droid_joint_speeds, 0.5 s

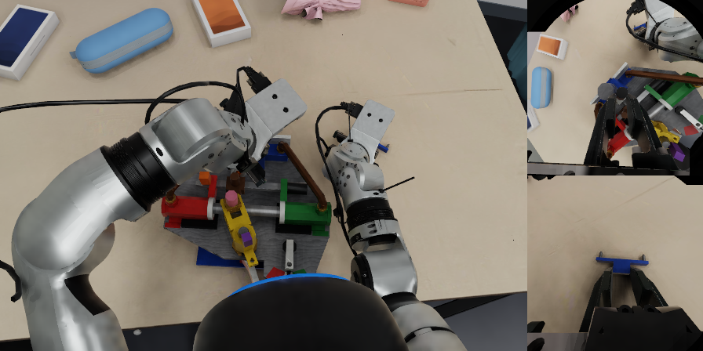R joints -57 -7 -12 49 30 30 -47, 433 -210 11, 57 -46 -68, -62 -78 0, 24. L joints -111 37 -75 15 -95 69 7, 354 -6 182, 46 -29 -84, -81 -53 -26, 13. Camera 37 23 696, 46 -5 -89, -11 -99 0

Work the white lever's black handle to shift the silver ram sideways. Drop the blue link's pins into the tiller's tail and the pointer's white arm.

[0.03, -0.01, -0.04, -0.40, 0.09, 0.34, -0.19, 1.00, 0.24, 0.34, 0.11, -0.18, 0.11, -0.30, -0.30, 1.00]
